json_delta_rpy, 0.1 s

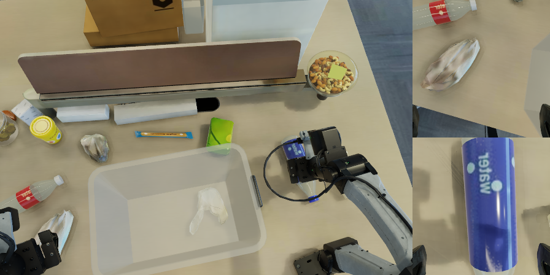R 266 -337 100, 34 -7 -94, -14 -99 2, 90. L 269 358 302, 46 1 -89, 1 -100 -1, 98. Camera 112 30 951, 37 -14 -92, -35 -94 0

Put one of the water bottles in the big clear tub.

{"right": {"position": {"x": 0.2, "y": -2.6, "z": -0.2}, "rotation": {"roll": 0.0, "pitch": 0.1, "yaw": -0.2}}}
